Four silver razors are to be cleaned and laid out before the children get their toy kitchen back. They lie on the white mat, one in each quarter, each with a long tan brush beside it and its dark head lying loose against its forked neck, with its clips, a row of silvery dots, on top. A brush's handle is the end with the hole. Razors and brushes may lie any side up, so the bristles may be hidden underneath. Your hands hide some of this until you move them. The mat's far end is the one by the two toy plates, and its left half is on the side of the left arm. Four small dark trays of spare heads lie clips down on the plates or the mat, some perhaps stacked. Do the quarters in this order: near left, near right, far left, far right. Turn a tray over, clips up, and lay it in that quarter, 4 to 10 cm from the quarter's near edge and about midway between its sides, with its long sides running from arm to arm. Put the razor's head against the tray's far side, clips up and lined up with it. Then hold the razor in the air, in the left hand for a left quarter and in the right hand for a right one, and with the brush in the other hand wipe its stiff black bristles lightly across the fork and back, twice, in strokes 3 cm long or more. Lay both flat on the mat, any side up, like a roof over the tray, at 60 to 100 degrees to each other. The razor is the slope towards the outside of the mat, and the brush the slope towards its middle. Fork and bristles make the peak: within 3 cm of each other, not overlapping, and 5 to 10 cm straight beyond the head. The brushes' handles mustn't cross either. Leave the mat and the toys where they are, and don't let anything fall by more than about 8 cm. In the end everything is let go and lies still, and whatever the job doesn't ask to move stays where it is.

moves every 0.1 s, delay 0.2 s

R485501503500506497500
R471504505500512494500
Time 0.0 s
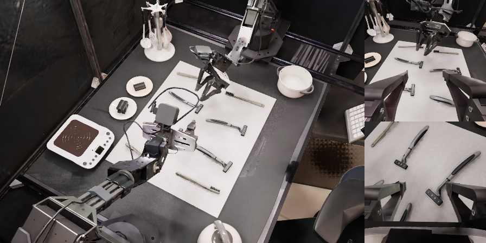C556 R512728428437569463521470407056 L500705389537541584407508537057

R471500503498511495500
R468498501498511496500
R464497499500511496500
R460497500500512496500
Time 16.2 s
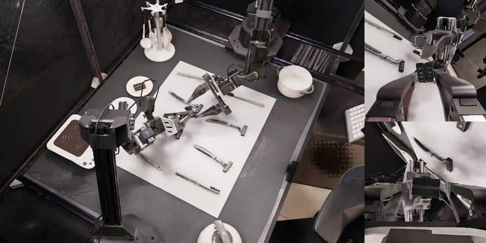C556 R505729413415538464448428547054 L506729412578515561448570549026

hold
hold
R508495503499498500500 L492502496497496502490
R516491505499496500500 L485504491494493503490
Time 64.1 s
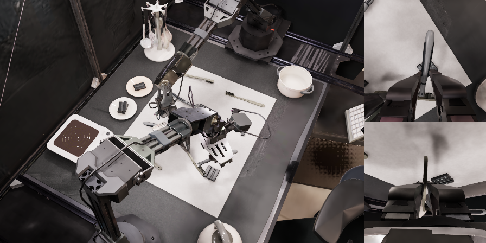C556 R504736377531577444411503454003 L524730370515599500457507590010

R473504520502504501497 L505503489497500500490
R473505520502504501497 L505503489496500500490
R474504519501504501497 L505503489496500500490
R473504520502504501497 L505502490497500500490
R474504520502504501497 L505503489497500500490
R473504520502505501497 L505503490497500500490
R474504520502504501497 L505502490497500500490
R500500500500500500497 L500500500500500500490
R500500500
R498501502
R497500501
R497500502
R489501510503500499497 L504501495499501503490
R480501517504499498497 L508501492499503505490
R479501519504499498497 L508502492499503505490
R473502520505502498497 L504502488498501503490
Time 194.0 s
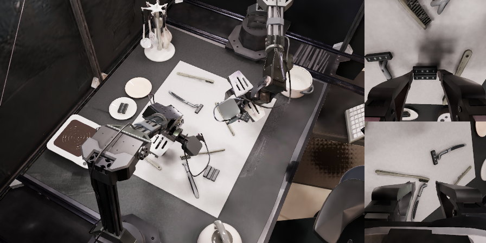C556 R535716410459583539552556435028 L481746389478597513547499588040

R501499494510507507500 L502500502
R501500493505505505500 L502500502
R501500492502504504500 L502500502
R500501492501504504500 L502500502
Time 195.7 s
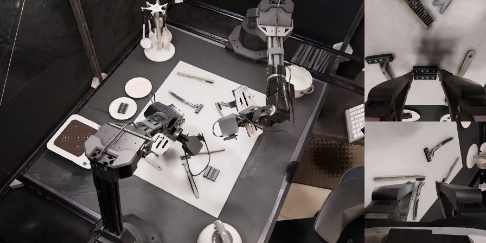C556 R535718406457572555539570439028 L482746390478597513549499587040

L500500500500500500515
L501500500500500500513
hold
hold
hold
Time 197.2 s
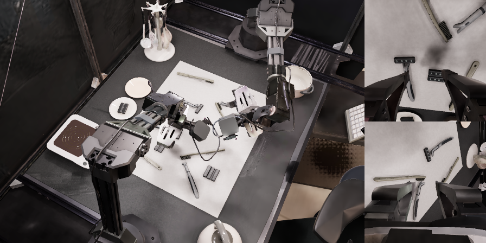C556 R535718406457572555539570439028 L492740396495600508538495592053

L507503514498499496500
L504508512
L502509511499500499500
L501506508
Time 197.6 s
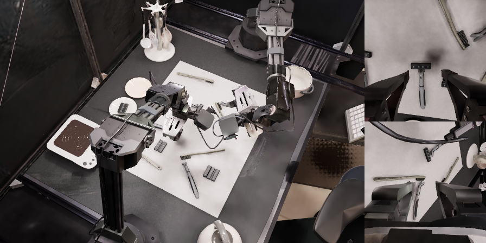C556 R535718406457572555539569439028 L496741401500600505537495593053

L500505506499500500500
L499505504
L498507503499499500500
L498507503499499500500
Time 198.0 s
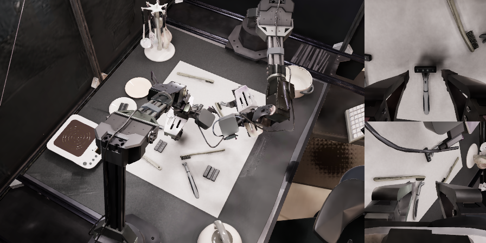C556 R535718406457572555539569439028 L497744402500600503537497593053

L498507502498499500500
L498504503
L498501503
L498499502
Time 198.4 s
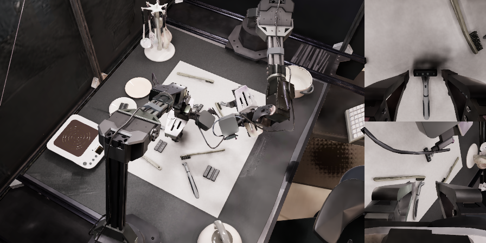C556 R535718406457572555539569439028 L497747402500600501537499593053

L498499502
L498499502
L498498502
L498499501
L499499501
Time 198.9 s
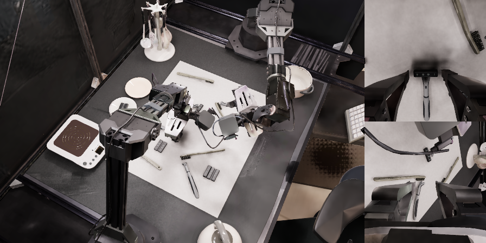C556 R535718406457572555539569439028 L496747403500600501537499593053

hold
hold
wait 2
L500499500500501500460
L500499500500501501460
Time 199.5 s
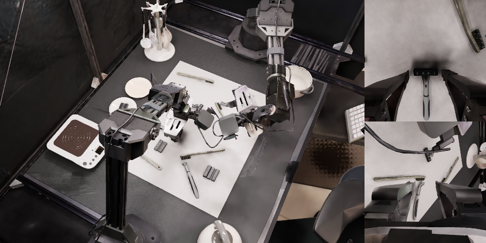C556 R535718406457572555539569439028 L496747403500600501537499593053

L500499501500500500460
L501499501501500500461
L500500500500500500461
L500500499500500500461
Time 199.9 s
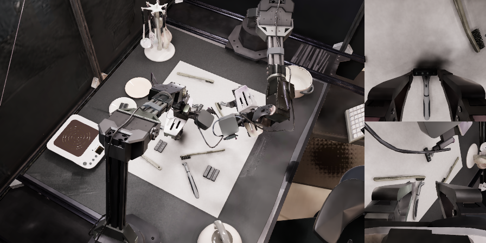C556 R535718406457572555539569439028 L496747403500600501537499593040

L501490499502499500490
L503479500505499499490
L493474497507499498490
L482477492506500498490
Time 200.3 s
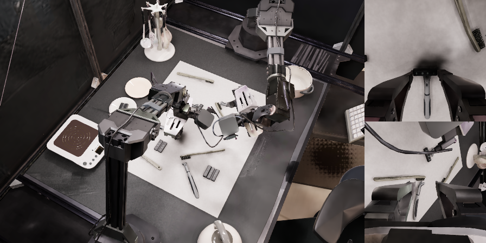C556 R535718406457572555539569439028 L496744404500600504536497593040

L470487488504502499490
L462495485502503500490
L459501483501504501490
L473502487
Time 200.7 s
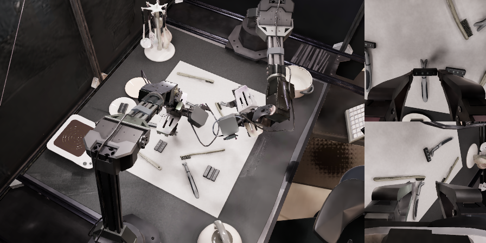C556 R535718406457572555539569439028 L488738401502599510539490592040

L477504485499504501490
L477507483498506501490
L478507484498506501490
L486513489496503501490
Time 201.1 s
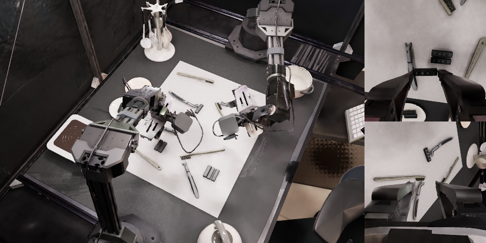C556 R535718406457572555539569439028 L479738397502599511544490589040

L495518492494503501490
L498519493494502501490
L500518494494501501490
L501516496495501501490
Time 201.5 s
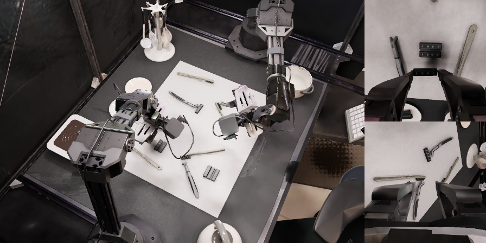C556 R535718406457572555539569439028 L475741395501600507548494588040

L501514498496501500490
L501510499
L502507498
L503506497498501500490
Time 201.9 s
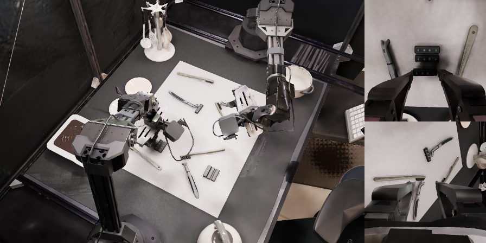C556 R535718406457572555539569439028 L475745395500600503548497588040

L505505496
L505505496
L506504495498502500490
L507504495
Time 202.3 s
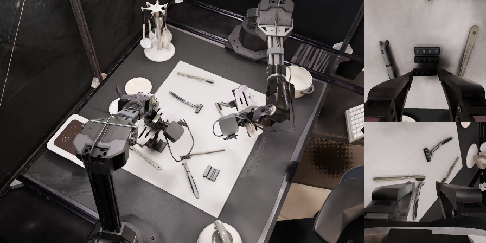C556 R535718406457572555539569439028 L475746395500600503548497587040

L507504495
L504504496
L503504496
L503504496
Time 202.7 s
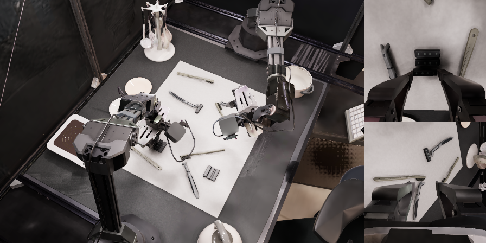C556 R535718406457572555539569439028 L476746394500600503549498587040

L503504496
L501503496
L500502498
L500502498
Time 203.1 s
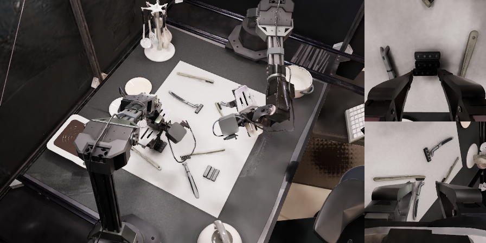C556 R535718406457572555539569439028 L477746394500600502550498587040

L500501498
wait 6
L500500500500501500515
L499500500500500500515
L500500500500500500512
hold
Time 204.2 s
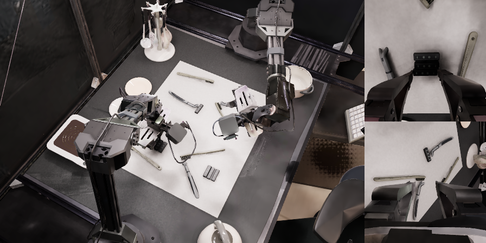C556 R535718406457572555539569439028 L477747394500600501550499587051

hold
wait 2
L500491499502497499500
L498484497504494498500
L489478490503496494481
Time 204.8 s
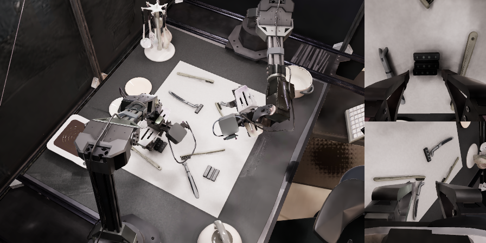C556 R535718406457572555539569439028 L477746393500600501550499587053

L479478482500499491481
L478486485499498493488
L479492485498502494491
L481496484498507494492
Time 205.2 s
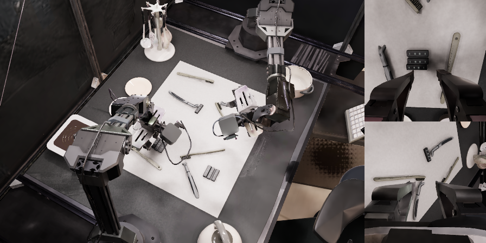C556 R535718406457572555539569439028 L472740388508600502547495588035

L479497484497508494500
L484497490498504496500
L491504496498503498500
L496509499498504499500
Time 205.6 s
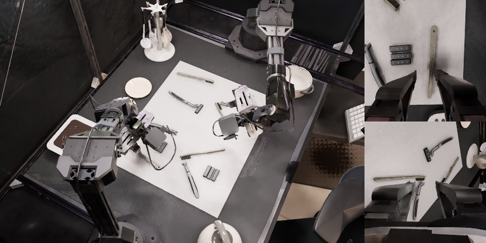C556 R535718406457572555539569439028 L466740383514599498555494583027

L496512500497504500500
L497509501497502500500
L497507503
L496507504499500500500
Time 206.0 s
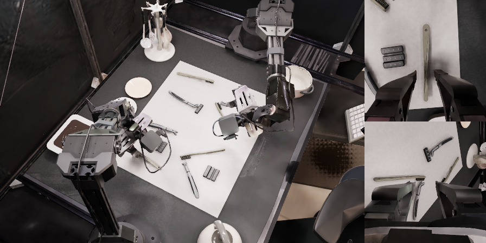C556 R535718406457572555539569439028 L466743382515599493560497580027

L496507505499500500500
L496507505498500500500
L497506506
L497503506
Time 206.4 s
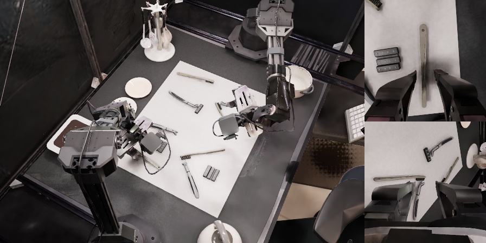C556 R535718406457572555539569439028 L466746381515598490560499580027

L497500505
L497499505
L497499506
L497499505
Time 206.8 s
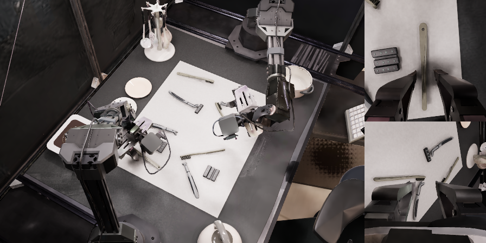C556 R535718406457572555539569439028 L466747381515598489560500580027

L497499505
L498500503
L498500503
L500499502
L500499501
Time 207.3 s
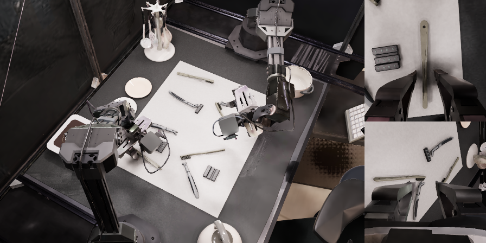C556 R535718406457572555539569439028 L465747382515598490560499580027

hold
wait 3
L500500500500500500473
L500501500499500500473
L500500500499500500486
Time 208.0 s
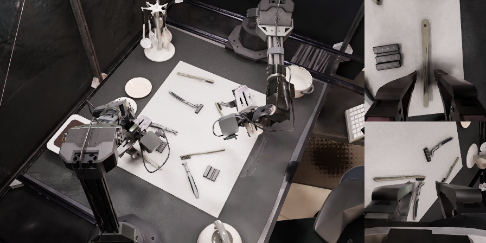C556 R535718406457572555539569439028 L465747383515598491560499580015

L500500499499500500493
L500500499500500500493
L500501500500500500493
L501491496502501500493
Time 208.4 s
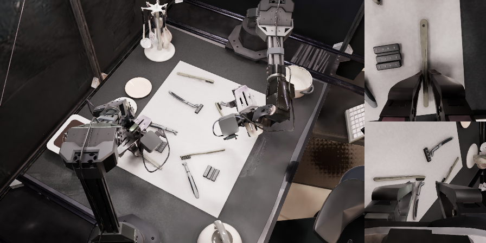C556 R535718406457572555539569439028 L465747383515598490560499580008

L502481492504501499493
L511478496501500498493
L519480500496497496493
L529484510490493495493
L535487517487490494493
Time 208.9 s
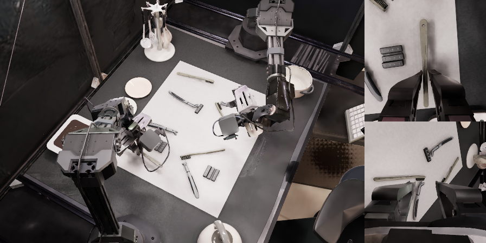C556 R535718406457572555539569439028 L467741382517598491559498581008

L537490521485489494493
L538492523485489494493
L527494516491493496493
L526493515491493496493
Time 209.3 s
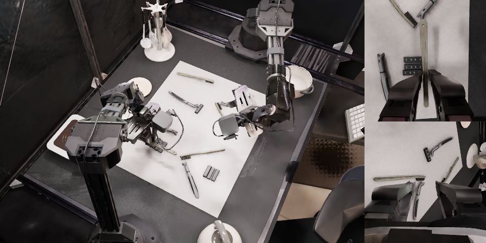C556 R535718406457572555539569439028 L479737389525594477546509588008

L530491519489490495493
L524493515492493496493
L527492516492493495493
L532492520489491494493
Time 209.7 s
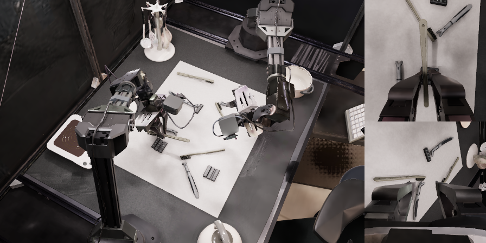C556 R535718406457572554539569439028 L487736394532589469538518591008

L525492515492493495493
L528492516492494495493
L532490521490491495493
L526491515492494496493
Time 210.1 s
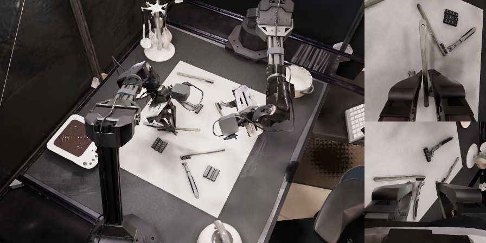C556 R535718406457572555539569439028 L494735400540583462529528592008

L528490516492494495493
L532489520490491494493
L526489516493493495493
L528489517493493495493
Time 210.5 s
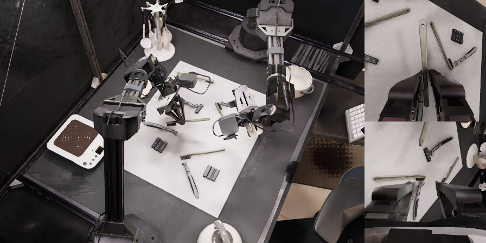C556 R535718406457572555539569439028 L503734407549576456519540590008

L532489522491490495493
L526490518493492496493
R491508508503504499500 L523496513494494498493
R482516517506509497500 L522500512494494500493
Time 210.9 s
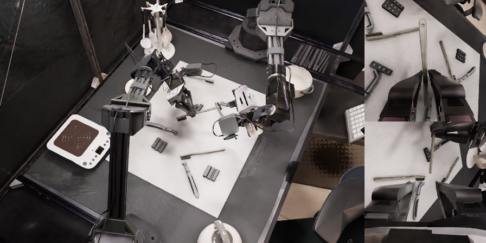C556 R535718406457572554539569439028 L511733413556568454510550586008

R483515516506508497500 L517499508497496500493
R480520517507508498500 L512495504
R484523516508507498500 L508491501
R486525516508507498500 L506491501
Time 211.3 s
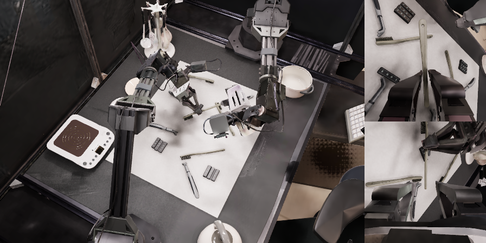C556 R530720410463571560536571439028 L515735415558566453504556583008

R490519512506505498500 L506491501
R492517511506504499500 L505491501
R494516511507503499500 L505491501
R496516511507502499500 L504492501
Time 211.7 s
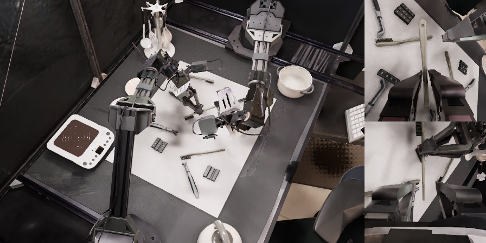C556 R527725413467568566534573441028 L515735415558566452505556583008

R496514511506502499500 L502493501
R496513511506502499500 L500494502
R496513511506502499500 L500496501
R497513510505501499500 L500496501
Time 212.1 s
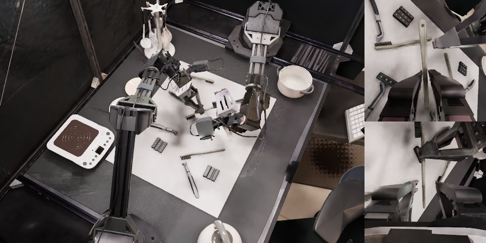C556 R526727416469565569534576444028 L516734415558566453505555583008

R496510507503501499500
R497507502
R497506501
R498506502
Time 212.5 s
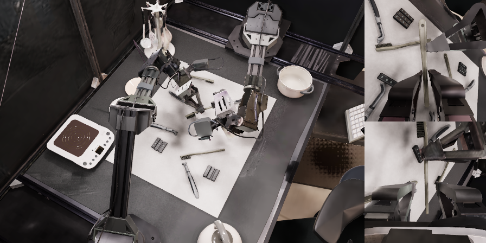C556 R526729417470564571534577445028 L517733416559566453506554584008

R498506501
R498505501
R497505501
R497505501
R498504501
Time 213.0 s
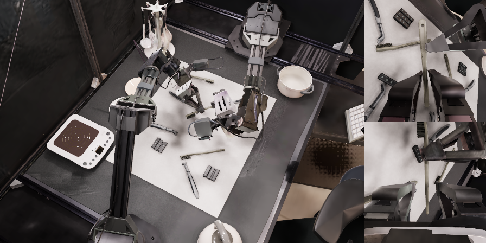C556 R526729417470563571534577446028 L517733416559566453506554584008

R499502500
hold
hold
hold
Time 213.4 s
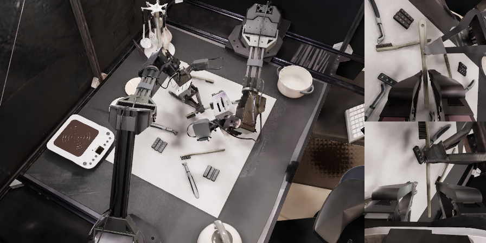C556 R525730417470563572534577446028 L517733416559566453506554584008

R500500500500500500472
R500500500500500501472
R500500500500500501486
hold
